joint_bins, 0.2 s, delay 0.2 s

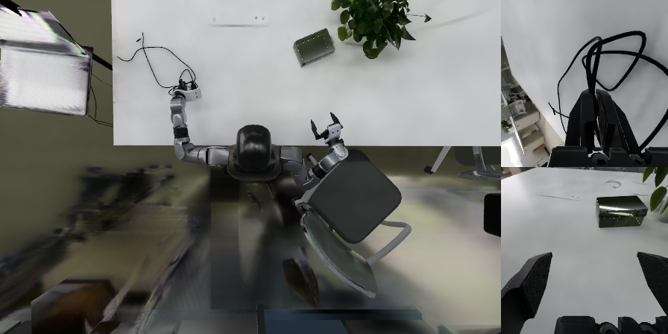R joints 23 -20 -69 -36 30 42 73, 164 -285 166, 89 35 -29, 35 -94 -3, 82. L joints -12 52 13 1 37 -2 -54, 332 314 79, 72 1 -69, -69 -8 -72, 3. Camera -4 17 1333, -3 0 -100, 0 -100 0

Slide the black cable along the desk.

128 128 128 128 128 128 128 255 109 97 83 109 181 176 104 0
